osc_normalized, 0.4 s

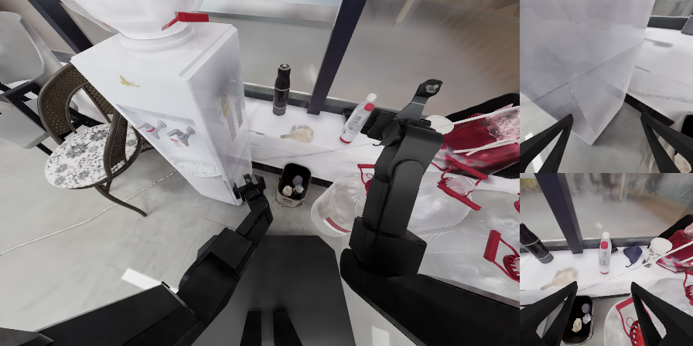R 558 -340 684, 83 -37 -42, -40 -91 1, 80. L 536 97 351, 85 39 -36, 43 -90 2, 100. Base. Camera 218 24 979, 50 1 -87, 0 -100 0

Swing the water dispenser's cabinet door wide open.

[0.000, 0.000, 0.000, 0.000, 0.000, 0.000, -0.60, 0.033, 0.107, 0.006, 0.028, -0.007, -0.013, -0.99, 0.000, 0.000, 0.000]
